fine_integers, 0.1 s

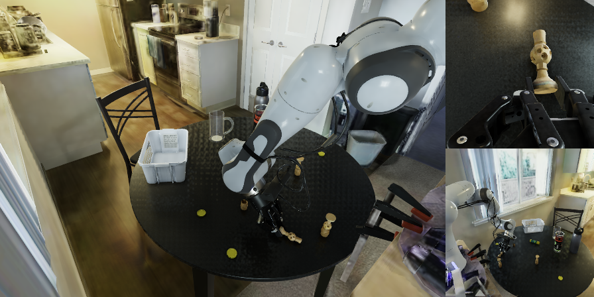R 408 169 19, -61 -20 -77, -32 95 0, 30. Camera 90 678 722, 65 -52 -55, -63 -78 1
40771,16899,1921,3913,-24181,1440,3041

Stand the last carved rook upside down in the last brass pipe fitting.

40797,16887,3540,3897,-24226,1507,28
